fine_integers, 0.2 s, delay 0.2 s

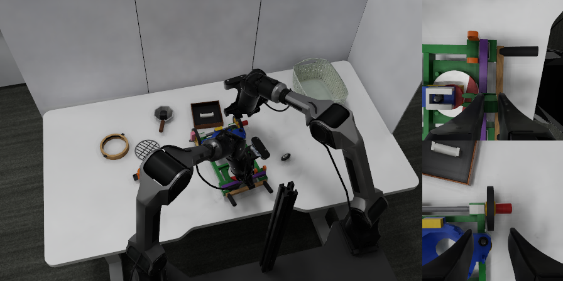R 426 -61 120, 25 3 -97, 18 -98 1, 36. L 212 -19 91, 6 -27 -96, -98 -19 -1, 13. Camera -433 230 1231, 57 -12 -81, -21 -98 0
42561,-6120,12032,-30923,-2786,-3991,3624,21212,-1917,9079,22748,-18746,3324,1339

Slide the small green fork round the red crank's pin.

43340,-5903,9598,-30871,-2654,-4019,3596,21190,-1928,9087,22764,-18734,3322,0
